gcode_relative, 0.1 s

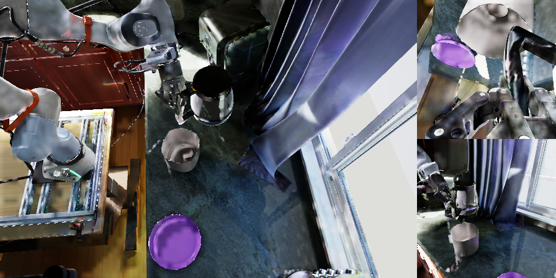R 461 31 246, 15 -66 -74, 89 41 -19, 21. Camera 520 -470 1023, 3 44 -89, 100 -7 0

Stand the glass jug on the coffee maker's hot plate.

G91 G1 X-5.9 Y12.2 Z-6.3 A0.1 B0.0 C1.0 S0.0
